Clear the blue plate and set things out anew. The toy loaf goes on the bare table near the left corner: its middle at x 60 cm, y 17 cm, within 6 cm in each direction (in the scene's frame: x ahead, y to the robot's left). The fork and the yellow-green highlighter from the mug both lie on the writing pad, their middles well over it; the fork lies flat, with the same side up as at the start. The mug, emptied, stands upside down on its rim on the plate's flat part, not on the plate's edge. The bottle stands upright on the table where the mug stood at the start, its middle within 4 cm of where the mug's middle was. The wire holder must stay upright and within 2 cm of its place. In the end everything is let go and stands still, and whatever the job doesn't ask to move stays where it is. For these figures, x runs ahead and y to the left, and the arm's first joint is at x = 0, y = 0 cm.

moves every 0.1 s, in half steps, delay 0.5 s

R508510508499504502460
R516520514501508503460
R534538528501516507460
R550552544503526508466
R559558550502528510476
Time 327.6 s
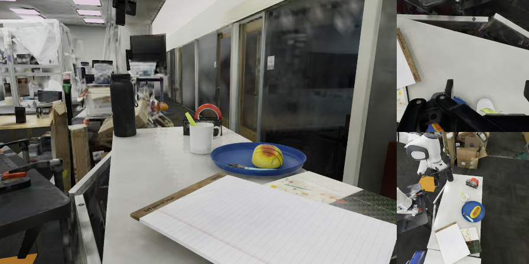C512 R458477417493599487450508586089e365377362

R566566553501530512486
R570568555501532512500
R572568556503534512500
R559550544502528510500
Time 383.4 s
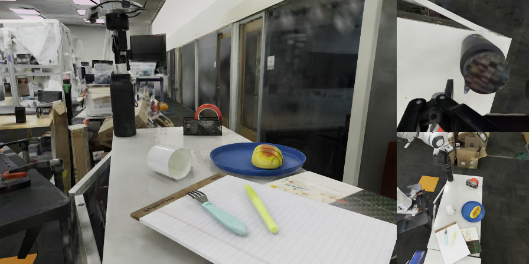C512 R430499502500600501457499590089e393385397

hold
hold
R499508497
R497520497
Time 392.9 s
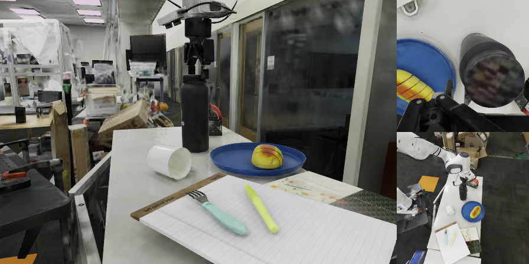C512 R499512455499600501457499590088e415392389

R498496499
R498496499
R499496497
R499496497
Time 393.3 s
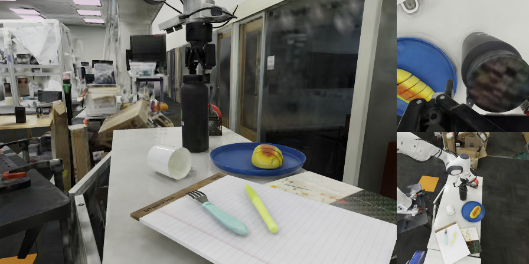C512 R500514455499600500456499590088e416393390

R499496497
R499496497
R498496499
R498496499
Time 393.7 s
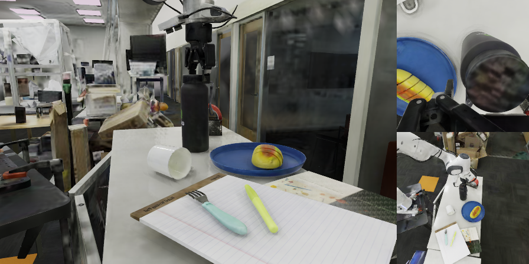C512 R499514455499600500457499590088e416393390

hold
hold
hold
R496500498
R496500498
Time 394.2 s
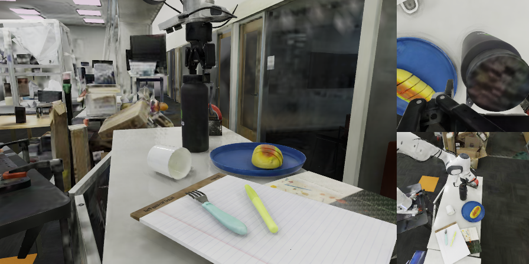C512 R500513455500600500457500590088e416392390

R496500498
R497500497
R496486498
R496472498
R498432499
R496396498499498502500
R523400488500482500500
R546418479504468502500
R543456482505468504500
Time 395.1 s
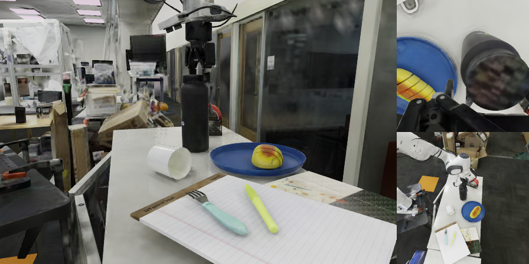C512 R500512455500600500457500590088e414391389

R558490473507462505500
R568510471507456505500
R557516484508464508500
R568520484508460506500
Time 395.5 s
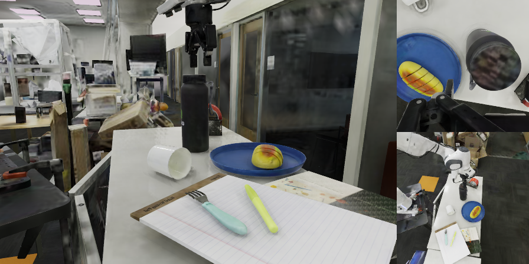C512 R502499453503600498453503588088e411389388

R577524484508456506500
R565520492508462506500
R573526489508460506500
R579530485509456504500
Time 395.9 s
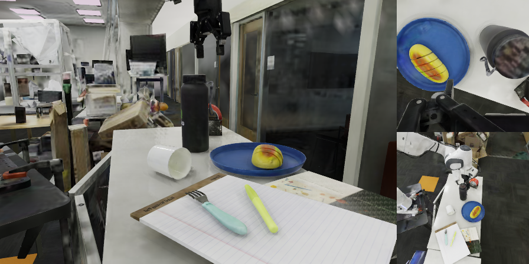C512 R509496447504600499438504579088e412389386

R568528489509462504500
R575538485509462504500
R577548484509460504500
R576550488509460504500
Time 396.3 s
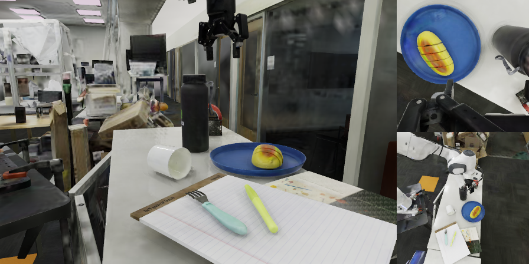C512 R518498442504600500426503567088e417392385

R578562487509462504500
R578572487508464501500
R578580487508466501500
R564564493508474501500
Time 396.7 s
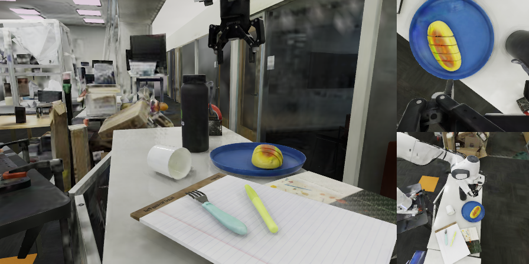C512 R526502437503600501415502552088e423396383

R561572496507478499500
R557578499507480499500
R558590497508480497500
R550576500508484497500
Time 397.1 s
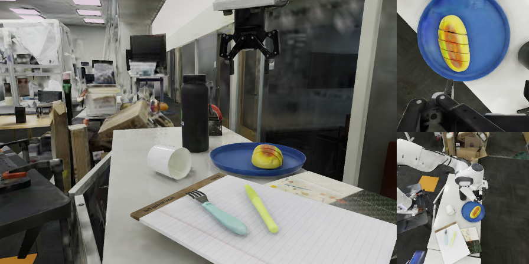C512 R534510433502600503408500538088e430402382

R547582499507488499500
R545588498507490499500
R545592498505492498500
R540582498505492498500
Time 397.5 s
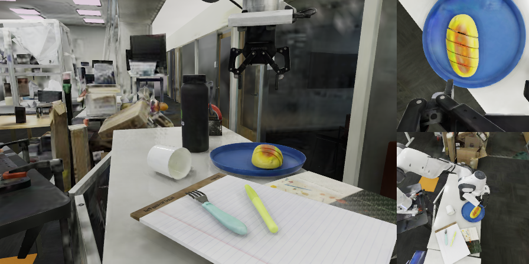C512 R539520431501600503405500530088e436409382

R538576499505494498500
R534564502506494496500
R532556501506494496500
R530550500503494497500
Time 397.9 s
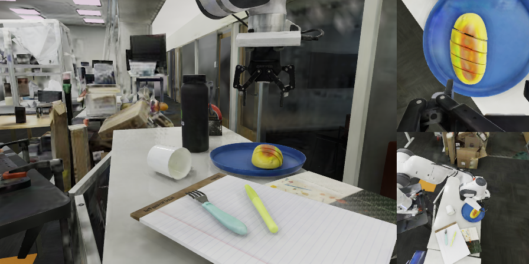C512 R541529430500600504404499527088e440415382

R528546501503496497500
R528540501503496497500
R525534502503496497500
R525532502503496497500
